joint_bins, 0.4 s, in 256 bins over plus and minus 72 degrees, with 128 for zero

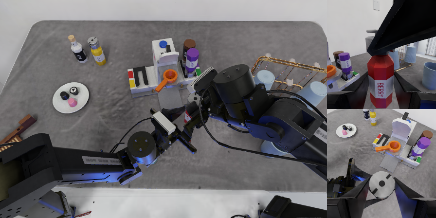R joints 43 70 68 -41 3 1, 269 -72 245, 54 46 -71, 65 -76 0, 41. L joints -60 98 34 67 -14 0, 266 -71 186, 70 -72 1, -72 -69 3, 40. Camera -1 -3 726, 46 2 -89, 2 -100 -1

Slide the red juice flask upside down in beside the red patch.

128 128 128 128 127 128 158 128 128 127 127 129 129 0
